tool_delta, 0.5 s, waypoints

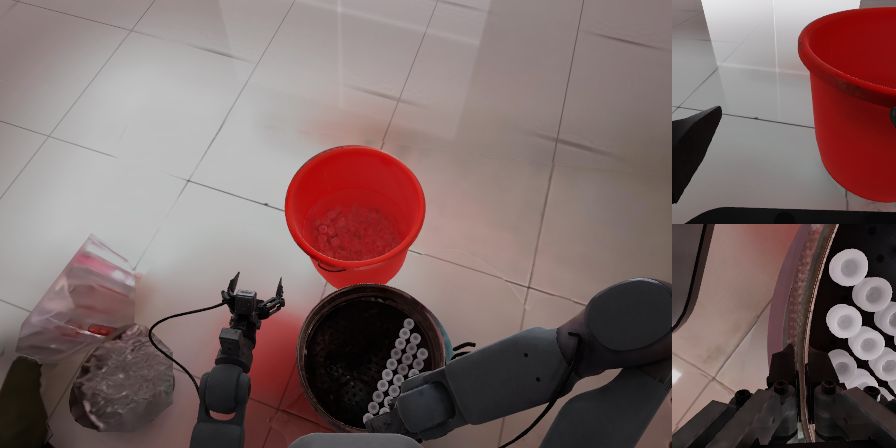R 100 1162 161, -8 100 4, -36 -6 93, 4. L -210 1146 503, 13 26 96, 99 2 -14, 101. Camera 1529, -2 87 49, 100 2 0

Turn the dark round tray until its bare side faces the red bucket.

R579545511491492583496
